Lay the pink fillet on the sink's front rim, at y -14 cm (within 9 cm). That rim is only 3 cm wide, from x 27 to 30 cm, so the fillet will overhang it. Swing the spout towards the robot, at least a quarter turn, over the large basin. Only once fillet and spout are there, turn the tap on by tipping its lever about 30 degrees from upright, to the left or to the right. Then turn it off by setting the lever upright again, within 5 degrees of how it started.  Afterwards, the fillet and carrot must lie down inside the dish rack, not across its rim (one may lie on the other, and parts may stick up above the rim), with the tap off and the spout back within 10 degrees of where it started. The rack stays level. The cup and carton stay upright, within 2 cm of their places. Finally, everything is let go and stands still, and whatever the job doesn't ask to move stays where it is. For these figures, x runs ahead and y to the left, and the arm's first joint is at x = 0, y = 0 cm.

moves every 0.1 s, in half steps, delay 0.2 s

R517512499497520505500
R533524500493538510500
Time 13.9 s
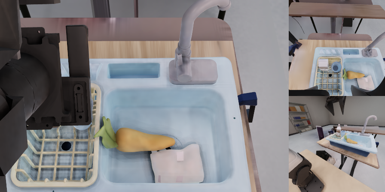C559 R470603314500570571600497502074

R563544498487572520500
R589566496480600527500
R597588494473608530500
R595608490465606532500
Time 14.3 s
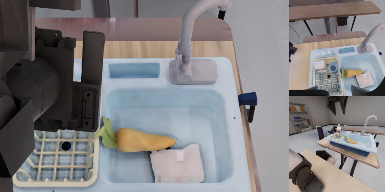C559 R475603314510570571599503484074

R586614482460602531500
R582612473459600533500
R581602472460600531500
R581592472463600531500
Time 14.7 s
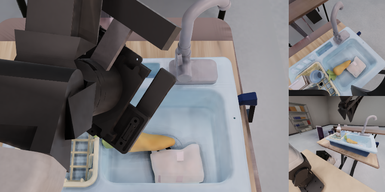C559 R491616316532581549573512433074

R577590469464602529500
R574594465461602530500
R559604479464584534500
R548612496467564536500
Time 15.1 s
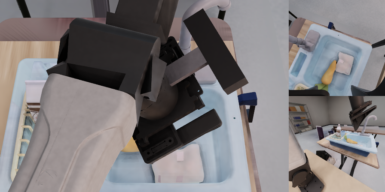C559 R505627315537591521531510405074

R530600498472534527500
R516582498475512520500
R499550494481502514500
R493530493488500511500
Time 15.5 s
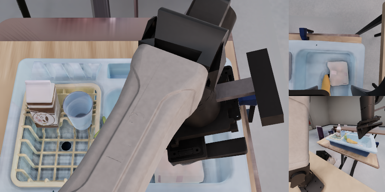C559 R514640317531595503507501400074

R490522489489500510500
R489524483489500510500
R489524483489500510500
R489524483487500508500
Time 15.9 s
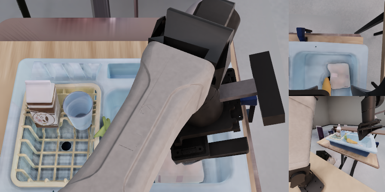C559 R515642318530595502506501400074

R489524483487500508500
R491522485487500508500
R493516488491500506500
R498508492
hold
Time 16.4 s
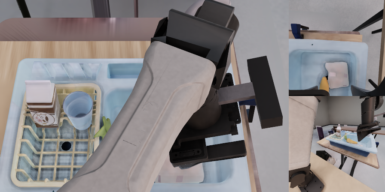C559 R514644317526596498506497400074

hold
hold
hold
hold
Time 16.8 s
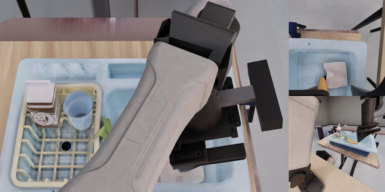C559 R514645316525597497506495400074

R505518492488502497500
R513536484476502496500
R518554490472504496500
R527560503475504491500
R521548509487504491500
R512532510497502493500
R508512513504502493500
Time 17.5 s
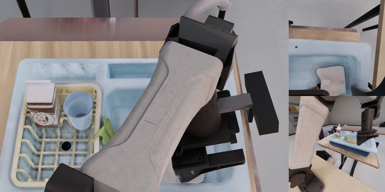C559 R515654314523596483506481402074

R507508512504502493500
R508506513504502493500
R507504512504502493500
R508504513504502493500
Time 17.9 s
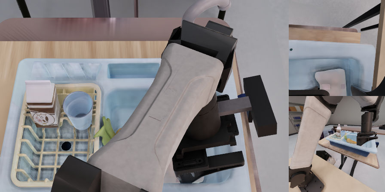C559 R515656314523596481506479402074

R508504513504502493500
R507504512504502493500
R506504509504502493500
R506502506
R503498502
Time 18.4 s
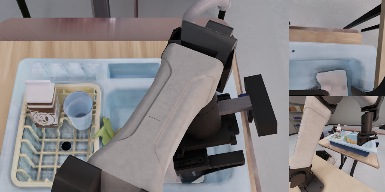C559 R516657314524595482505481402074

R503496502
R502496501
R500496500
R498496499
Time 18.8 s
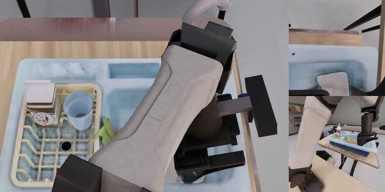C559 R517658315526595483504481402074

R498496499
R498496499
R498496499
R498496499
R498496499
R501502503
R503510509504500498500
R499516504503500499500
R498520499500500500500
R498512499
R499508502
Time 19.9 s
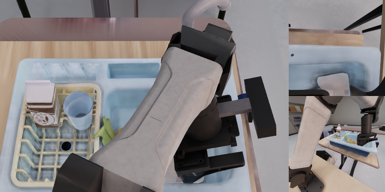C559 R517659315526595483504481402074

R499506502
R499506502
R499508502
R499506502
R499506502
R499506502
R499506502
R499506502
R499506502
R499506502
R499506502
R502508508507498500500
R503508517516498501500
R503508521523498501493
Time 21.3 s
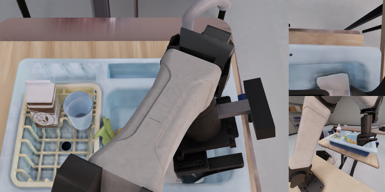C559 R517659315526595484504482402074

R500500500500500500493
R500500500500500500500
R499496494494500501500
R502498494494500501500
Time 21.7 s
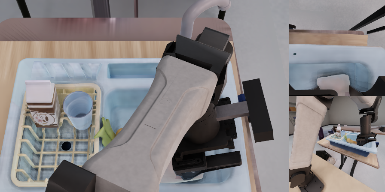C559 R517660316528595489504488401065

R502498494494500501500
R501500506502498504493
R502502516513496506493
R501504503510498507504
R498504492509498508510
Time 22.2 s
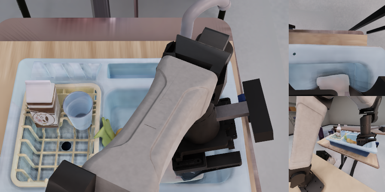C559 R517660316528595489504488401060

R497502498507498507506
R496504502506496506500
R496502499503496507500
R496502499503496507500
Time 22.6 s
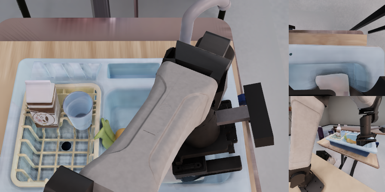C559 R517660315528596491503490401066

R497502501504496508500
R497502501503496507500
R496502499503496507500
hold
hold
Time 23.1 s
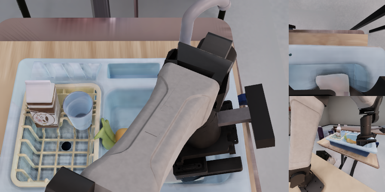C559 R517660316526596493503492400066

hold
hold
hold
hold
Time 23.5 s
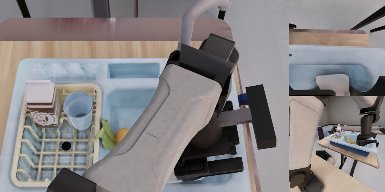C559 R517660316526596494504492400066

R498502511504500501493
R500504522512500500493
R499504516510500499487
R500502507504500501487
R500502500500500500493
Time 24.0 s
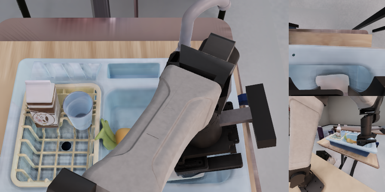C559 R517661317525597496505495400056

R498500492496502499487
R499500497497502501493
R502500501500502500487
R498468492500502500493
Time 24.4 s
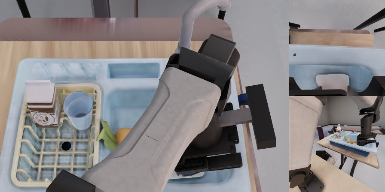C559 R517661317525597498505496400051

R494434484499502497493
R485392461492500502493
R479352441486500503490
R486340445496502499490
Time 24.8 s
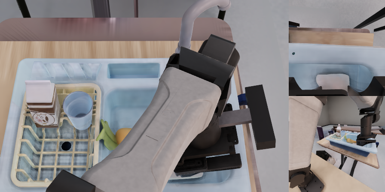C559 R516660316524597496505495400051

R487352446503504495490
R489392440510506492490
R495422439517508489490
R499458447518508488490
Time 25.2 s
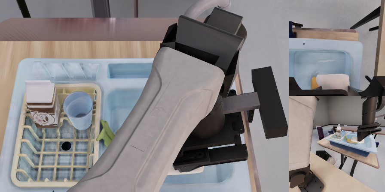C559 R514642312523597497506495400051

R507484464519508486490
R509514479508506491490
R507534483497504498490
R510520492
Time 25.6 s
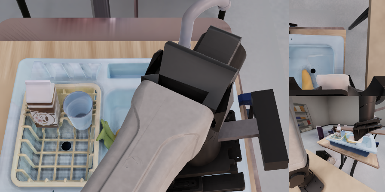C559 R510640301524597499503499400051

R513502502501504496490
R516492508504504493490
R516490508504504493490
R516490505503504492490
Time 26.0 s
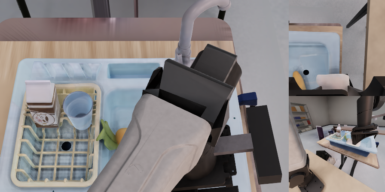C559 R510644300522597497503496400051

R514490504502504494490
R514492504502504494490
R511492505503504495490
R511492505503504495490
R508492505503502495490
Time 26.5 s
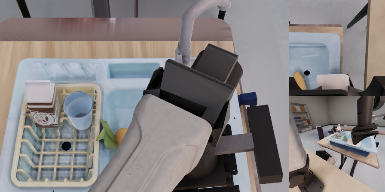C559 R510644300523597497503496400051

R507492504
R507492504
R505494503
R502494501
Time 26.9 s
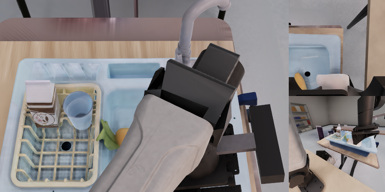C559 R511643300524597498503497400051

hold
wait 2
R501506506503502499490
R502516511507502497490
R498524506
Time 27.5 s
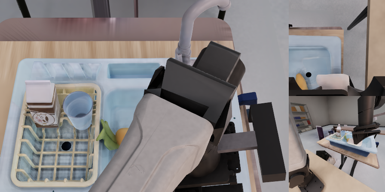C559 R512643301525597498502498400051

R493532496500500500490
R490526489
R491514492
R492508495
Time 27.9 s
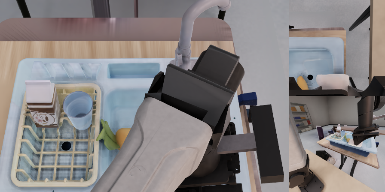C559 R512646302526597500501500400051

R491508492
R490510489499498502524
R490510489499498502524
R489506491499498502518
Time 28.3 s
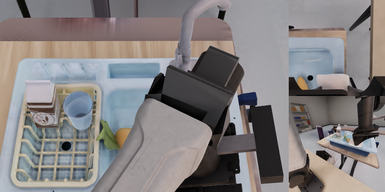C559 R512646302526597500501500400053

R493500496
R496498499
hold
hold
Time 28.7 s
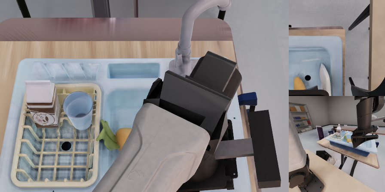C559 R512647301526597500501500400074

hold
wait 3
R500492507496500502493
R500482514495500504493
R507482533496502502488
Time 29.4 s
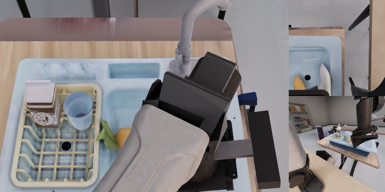C559 R512647301526597500501500400072

R510494547496502502492
R506518535493500503494
R500534519489500505500
R498528506491500506500
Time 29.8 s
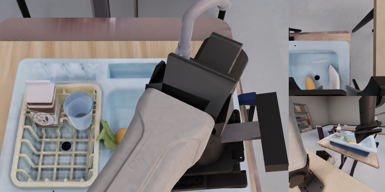C559 R514643307528596504501504400055

R498520506492500504500
R498518506493500503500
R498516506493500503500
R498516506493500503500
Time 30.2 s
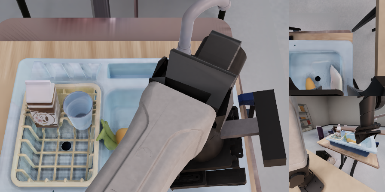C559 R514645308527596502501502400056

R498516506493500503500
R499514504
R501504503
R500496500
R500496500
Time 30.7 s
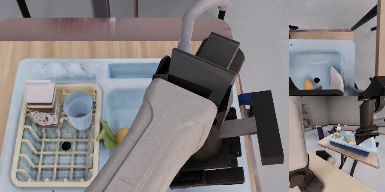C559 R514647308526597500502499400056

R498500496
R499500494
R499502494
R499502494
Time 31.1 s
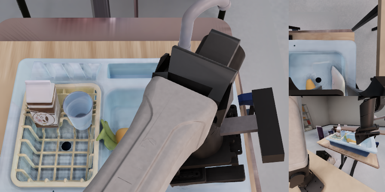C559 R514646309526597501501500400056

hold
hold
hold
R501502498
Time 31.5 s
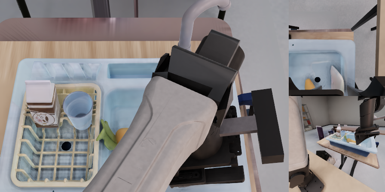C559 R514647308526597500501499400056

R502504501
R502506501
R502506501
R500504500500500500493
R500504500500500500493
R500504500502500501487
R500504500500500500490
R500504500500500500487
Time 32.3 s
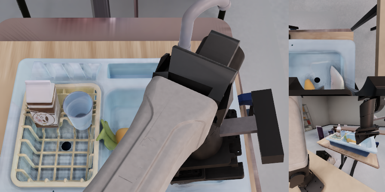C559 R514647308526597500501499400045

hold
R500504500500500500489
hold
hold
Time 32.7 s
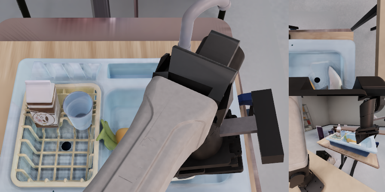C559 R514647308526597500501499400029

hold
hold
hold
R502500504
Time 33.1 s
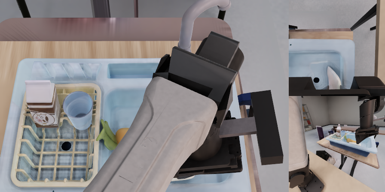C559 R514647308525597499501499400024

R502500504
hold
R501498506
R500496507
R500494512
R499492516500502500500
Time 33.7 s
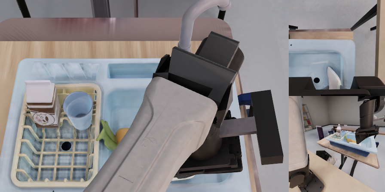C559 R514647308525597499501499400024

R498488521
R501482524
R498480521
R498480518
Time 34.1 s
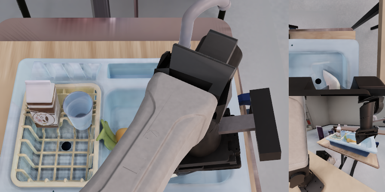C559 R514649311525597499501499400024

R496484509499500502495
R496486507497500501495
R496486502
R497484505
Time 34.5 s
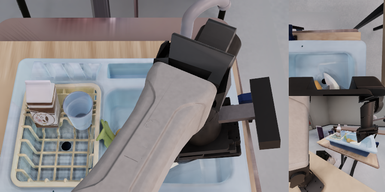C559 R514648314526597501501500400019

R496484502
R497486498
R496486492
R496486492
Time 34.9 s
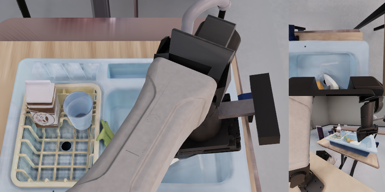C559 R514648316526597501501501400019

R496486492
R496486492
R496488495
R498492496
R498498496
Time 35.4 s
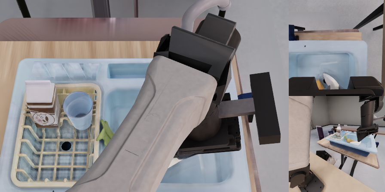C559 R514647315526597500501500400019

hold
hold
hold
hold
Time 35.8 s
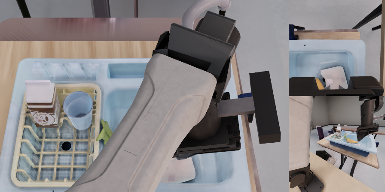C559 R514646315526597499501499400019

R496516507504484498506
R492530512508468496506
R487544516509454494510
R486542522514444493505
R490520519518462495505
R491504513517482497500
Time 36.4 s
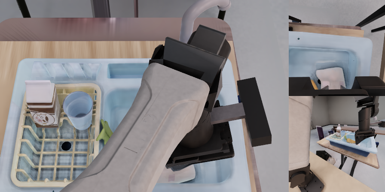C559 R512654313525597498512494401029

R495494508516492498500
R492498504512494500500
R492496504512494500500
R492494504509494501500
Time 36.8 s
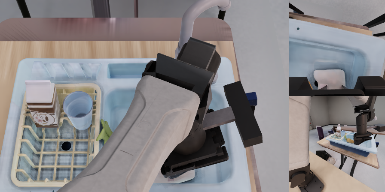C559 R511658313526597500520495402031

R492492504509494501500
R492492504509494501500
R492492504509494501500
R492492504509494501500
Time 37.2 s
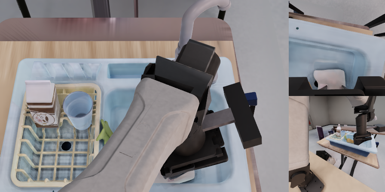C559 R511659313526597501520495402031

R492492504508494503500
R494494506506494502500
R497494505
R498496503
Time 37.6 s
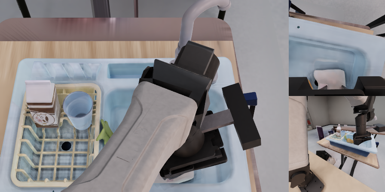C559 R510658313526597503522498402031

R501496503
R502496501
hold
hold
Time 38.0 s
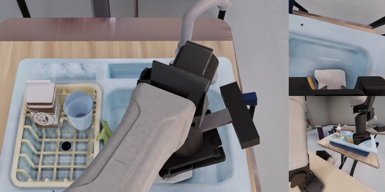C559 R509658313525597505523499403031

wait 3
R511500505
R519500510
R530500517497500501500
R535500523
R541504525
R539518514491502503500
R536524507487502506500
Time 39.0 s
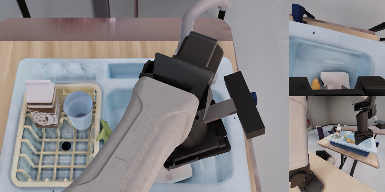C559 R512655317527596509525503403031

R531524504487500506500
R519502493487500506500
R505482484487502508500
R485454468485504509526
